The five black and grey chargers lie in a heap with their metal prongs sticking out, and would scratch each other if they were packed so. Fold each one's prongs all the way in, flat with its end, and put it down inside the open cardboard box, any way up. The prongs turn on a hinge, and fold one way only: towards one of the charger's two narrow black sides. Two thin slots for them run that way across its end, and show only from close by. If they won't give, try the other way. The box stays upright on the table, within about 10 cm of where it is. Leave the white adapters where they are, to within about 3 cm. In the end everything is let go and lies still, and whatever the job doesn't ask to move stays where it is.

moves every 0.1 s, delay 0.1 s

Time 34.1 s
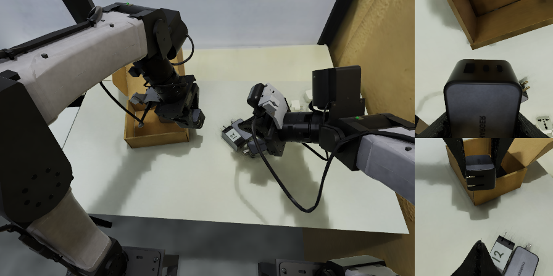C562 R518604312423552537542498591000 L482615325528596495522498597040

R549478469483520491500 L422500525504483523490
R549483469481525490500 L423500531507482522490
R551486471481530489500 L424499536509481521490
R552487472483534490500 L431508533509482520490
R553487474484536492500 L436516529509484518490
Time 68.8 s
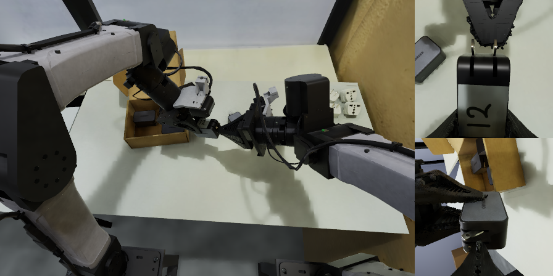C562 R502610313415544530539590479000 L492617318558578476463499407029

R496493516505509497500
R497494515505509497500
R498496515505510496500
R497497516505510495500 L502498499
R498497515505510495500 L502498499
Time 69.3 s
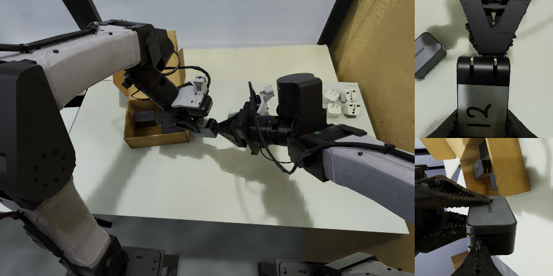C562 R499610314418545535540589478000 L491618319557579477464498407029

R500500500500500500500 L504497498
R500500500500500500500 L507496497
L507495497500502497490
L507495497500502497490
L507495498500502497490
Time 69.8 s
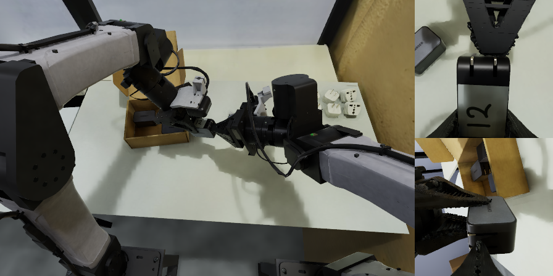C562 R498610314419546535541589477000 L490618319556580477464498407029

R507497498 L491486502502497505490
R513493495 L476477506505493512490
R530485489502500498500 L454475510505487522490
R545476483505500495500 L436475515505483531490
R556472479512499488500 L422481521505478536490
R558476474517497481500 L417487520504476539490
R553483474520495474500 L417487521505475538490
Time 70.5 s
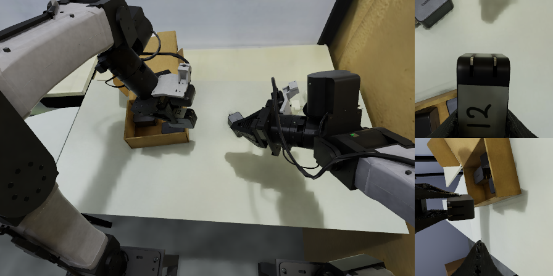C562 R514603310422547541546588486000 L472610323536593489482495402029

R549484478523493470500 L418484523508475538490
R546485482524492467500 L426492526511477533490
R547487485525493464500 L435501527512479529490
R548488486524493462500 L460523522507487520490
R548487486524493461500 L482542519502494513490
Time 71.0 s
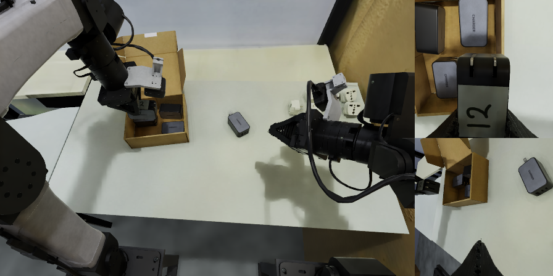C562 R531597304436557552572568514000 L451610328507600498506498400029

R549486486523493460500 L486544514500498509490
R549486486523493460500 L482541513501500508490
R547485485521493460500 L476531512503499507490
R545485486520493460500 L473522512506500507490
R536486488515494466500 L474526513505499508490
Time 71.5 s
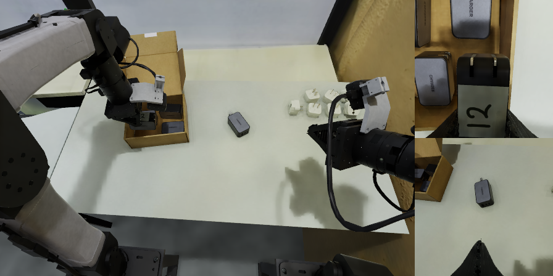C562 R548594301457562566590526534000 L448622327507600495508495400029

R528488490511495473500 L479534513503500508490
R517490492506496481500 L485534513503500508490
R511491494504498488500 L487535513502500507490
R508490495502500492500 L488533511501500507490
R507490495502502494500 L490529510500500508490
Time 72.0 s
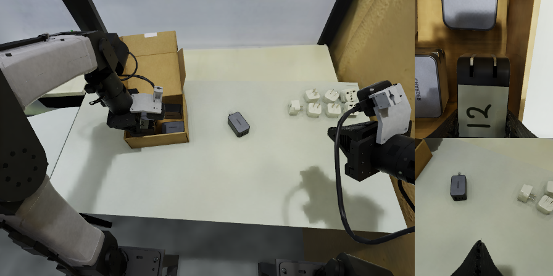C562 R553593300465563569591505542000 L447632326506600495509495401029

R507490495501502495500 L490521509500500508490
R507490496501503495500 L489516508500500508490
R507490496501503496500 L488511504499501508514
R507490496501503496500 L488509501498501508508
R506490496501503496500 L488509501498501508505
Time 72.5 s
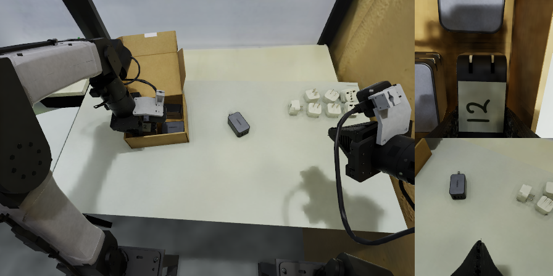C562 R553593300465563569590504542000 L447634327506600495509494401039

R506490496501503496500 L488509501498501508500
R506490496501503496500 L488488506503500507500
R506490496501503496500 L489466511508500507500
R506490496501503496500 L490449509507499507500
R506491497501503497500 L491436508507499506500
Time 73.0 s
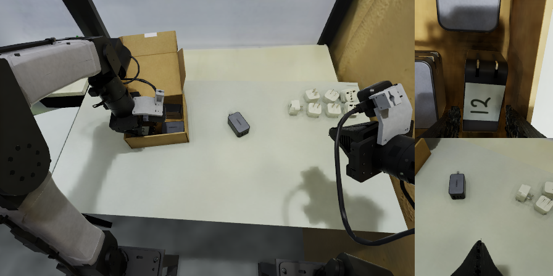C562 R554592299466563570591503542000 L447631327506600496509496400037

R505495497 L496439502503487508500
R503500498 L502449493497475508500
L521470497499459506506
L535485505504447505506
L542506504503446508507
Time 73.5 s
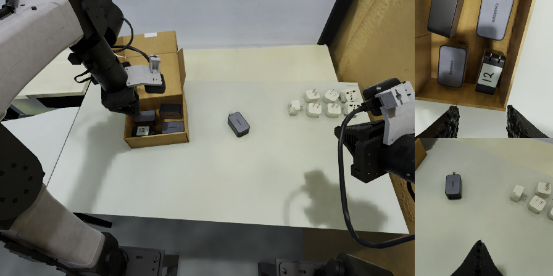C562 R555591299469563571592501540000 L455611329506600502534500406042

L543518504501447509500
L541519506503449509505
L540520509504450509500
L540520511506451510505
L541517512508452510500
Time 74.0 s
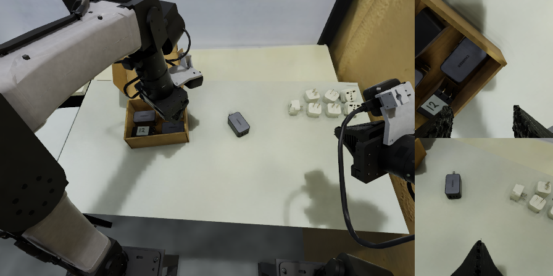C562 R555591299469564571592501540000 L476614323501600499577498436050

L545512517512449508505
L547509521515446507500
L549508522516443506505
L550509522517441505500
L549510520517441505505
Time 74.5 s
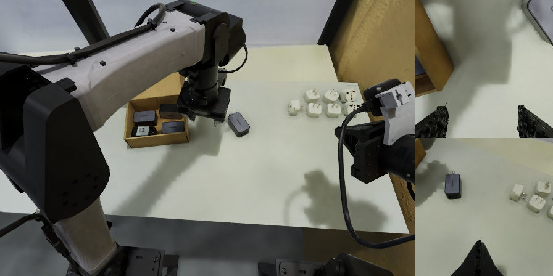C562 R555591299469564571592501540000 L498617323497600504599504487057

L547512518517441505500
L543518516517442504505
L540524515516444504500
L524527514514456505500
L511527516512468506500
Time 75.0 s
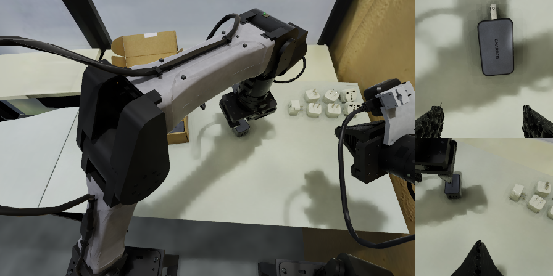C562 R555591299469564571592501540000 L520621323493599511589501546063

L498520516511480507500
L497514518510488507500
L496512519510493507500
L497512518509495507500
L497512518509496507500
